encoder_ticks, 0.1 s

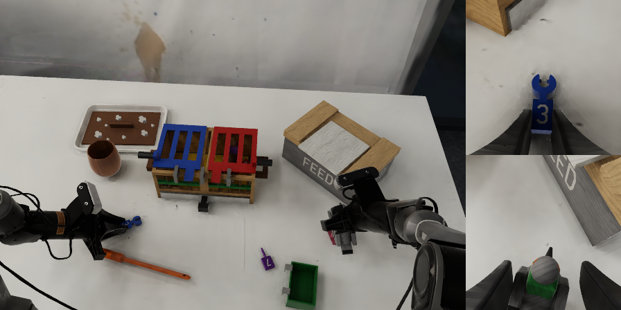R joints -15 87 -31 69 20 -94, 319 -272 81, 55 23 -80, 39 -92 0, 52. L joints 18 114 -27 87 -52 -12, 282 224 15, 40 -67 -63, -86 -51 0, 15. Camera -152 -69 821, 63 5 -77, 8 -100 0
1879,3036,1691,2838,2279,975,52,2250,3341,1736,3039,1454,1915,15

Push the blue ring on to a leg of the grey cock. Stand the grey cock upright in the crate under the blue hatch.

1880,3037,1686,2842,2284,965,50,2244,3332,1741,3036,1461,1912,0
